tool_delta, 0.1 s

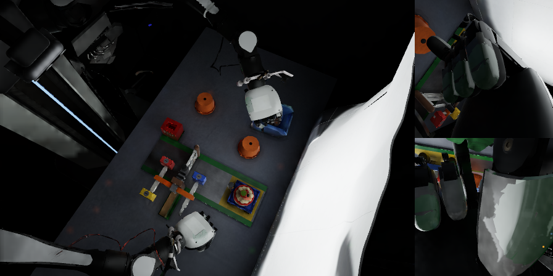R -43 833 -3, -14 97 22, -85 0 -53, 71, tips 31 119 75, 33 24 82, 22 75 8, 38 73 -4, 53 71 -16. L 177 709 357, -5 100 -1, 22 0 -97, 29, tips 27 -101 79, 26 -46 81, 19 -74 16, 35 -73 4, 52 -73 -8. Camera 850, 0 93 37, 100 0 0

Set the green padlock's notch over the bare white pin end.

R500501501500500500490t500500500i500500500 L500500500500500500505t500500500
